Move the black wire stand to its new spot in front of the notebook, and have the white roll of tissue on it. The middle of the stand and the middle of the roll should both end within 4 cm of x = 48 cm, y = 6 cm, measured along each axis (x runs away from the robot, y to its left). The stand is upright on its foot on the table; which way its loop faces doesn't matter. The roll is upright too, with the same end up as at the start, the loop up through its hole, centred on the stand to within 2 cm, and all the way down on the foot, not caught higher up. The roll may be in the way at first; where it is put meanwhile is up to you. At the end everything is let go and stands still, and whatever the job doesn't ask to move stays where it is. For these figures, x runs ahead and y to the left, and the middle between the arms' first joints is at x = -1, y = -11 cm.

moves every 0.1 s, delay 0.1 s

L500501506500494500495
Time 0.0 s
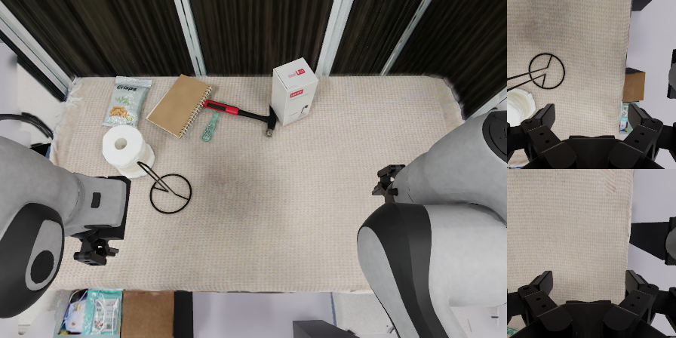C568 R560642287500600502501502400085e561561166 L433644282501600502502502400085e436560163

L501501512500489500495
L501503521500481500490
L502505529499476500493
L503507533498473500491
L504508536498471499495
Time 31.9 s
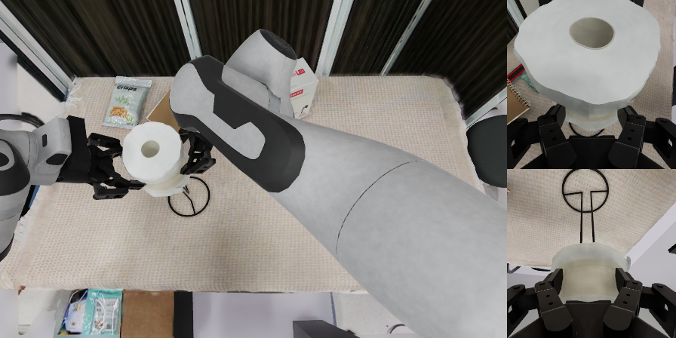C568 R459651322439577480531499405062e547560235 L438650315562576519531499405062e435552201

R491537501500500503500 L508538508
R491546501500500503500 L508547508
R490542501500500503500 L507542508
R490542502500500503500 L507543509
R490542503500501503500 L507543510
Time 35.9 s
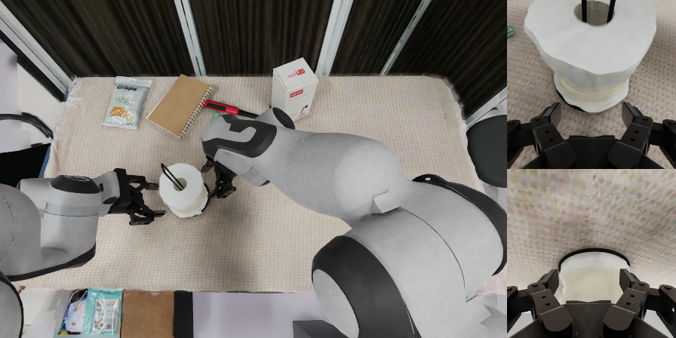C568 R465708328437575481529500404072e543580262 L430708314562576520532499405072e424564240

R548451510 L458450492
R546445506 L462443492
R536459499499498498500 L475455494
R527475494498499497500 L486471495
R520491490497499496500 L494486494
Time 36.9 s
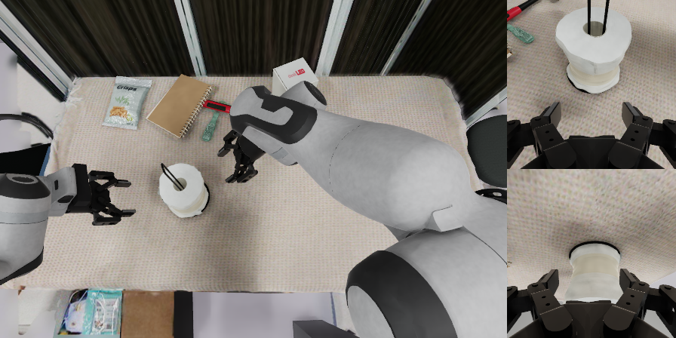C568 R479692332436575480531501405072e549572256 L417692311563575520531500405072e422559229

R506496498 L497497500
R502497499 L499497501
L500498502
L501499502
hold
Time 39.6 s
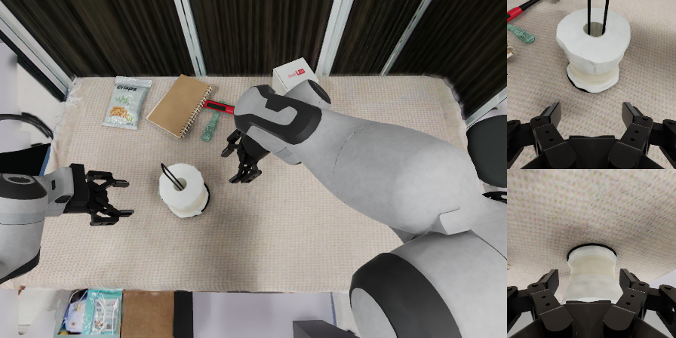C568 R481691332437575480530500405072e550572255 L416691311563575520531499405072e422559229

done
